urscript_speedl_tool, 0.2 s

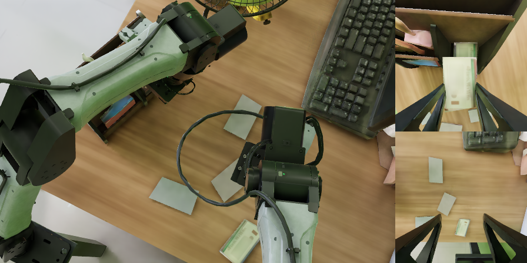R 128 810 146, 12 96 24, 92 -2 -40, 76. L -64 838 331, -28 94 20, 65 3 76, 51. Camera 947, 0 97 26, 100 0 0

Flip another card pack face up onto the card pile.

speedl(in_tool([0.145, -0.159, 0.173, -0.02, 0.01, 0.04]), a=5) # right
rq_move(56) # right
speedl(in_tool([0.063, 0.000, 0.066, 0.01, 0.00, 0.00]), a=5) # left
rq_move(138) # left
